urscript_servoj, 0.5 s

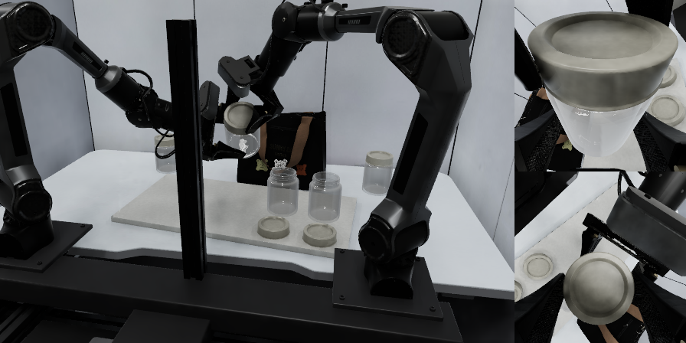R joints 45 83 -73 11 56 -103, 231 -27 275, 21 47 -86, 58 65 49, 72. L joints -34 92 -43 58 -33 3, 282 -15 211, 36 -86 -36, -79 -8 -61, 75. Camera -576 -188 487, 92 14 -38, 16 -99 1
servoj([0.7806, 1.4535, -1.2813, 0.1890, 0.9727, -1.7928]) # right
rq_move(72) # right
servoj([-0.5957, 1.6049, -0.7426, 1.0111, -0.5805, 0.0486]) # left
rq_move(64) # left

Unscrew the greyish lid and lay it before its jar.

servoj([0.7804, 1.4077, -1.3349, 0.1771, 1.1027, -1.8193]) # right
rq_move(103) # right
servoj([-0.5948, 1.6049, -0.7416, 1.0163, -0.5779, 0.0490]) # left
rq_move(96) # left
